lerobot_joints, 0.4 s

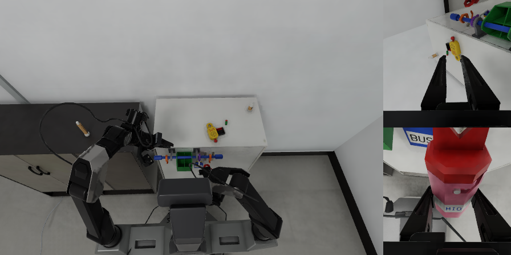R joints 61 129 -30 -29 -43 47, 238 -115 -87, 68 -9 -73, 4 -99 17, 48. L joints -24 106 -85 36 -47 150, 303 65 181, 2 -81 -58, 13 58 -81, 21. Camera -81 -7 958, 52 -3 -86, -4 -100 1
{"right_j1.pos": 60.9, "right_j2.pos": 128.6, "right_j3.pos": -30.2, "right_j4.pos": -28.9, "right_j5.pos": -43.1, "right_j6.pos": 47.0, "right_grip.pos": 45, "left_j1.pos": -24.0, "left_j2.pos": 106.2, "left_j3.pos": -85.4, "left_j4.pos": 35.8, "left_j5.pos": -46.9, "left_j6.pos": 150.0, "left_grip.pos": 19}

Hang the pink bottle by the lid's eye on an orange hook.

{"right_j1.pos": 62.5, "right_j2.pos": 136.5, "right_j3.pos": -29.8, "right_j4.pos": -33.8, "right_j5.pos": -48.4, "right_j6.pos": 56.7, "right_grip.pos": 3, "left_j1.pos": -24.0, "left_j2.pos": 106.2, "left_j3.pos": -85.4, "left_j4.pos": 35.8, "left_j5.pos": -46.9, "left_j6.pos": 150.0, "left_grip.pos": 20}
